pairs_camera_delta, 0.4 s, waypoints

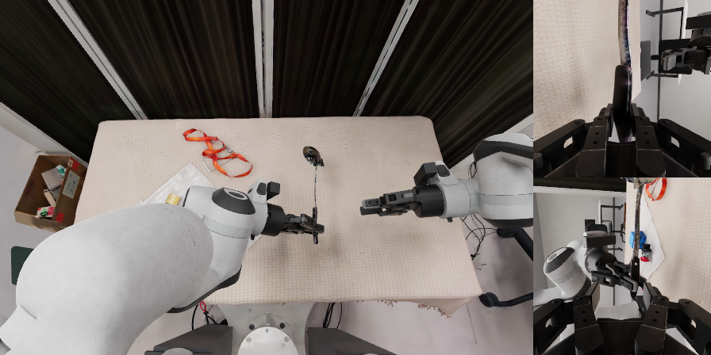R 246 72 689, -97 13 18, 22 36 91, 50. L 122 132 725, 89 24 39, 45 -31 -84, 19. Camera 867, -1 -39 -92

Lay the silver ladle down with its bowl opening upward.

R: position x=+74 y=-12 z=-11 rotation rx=-0.8 ry=-0.2 rz=+0.0 grip=+1 | L: position x=+11 y=+6 z=+9 rotation rx=-0.2 ry=-14.3 rz=+4.1 grip=-19
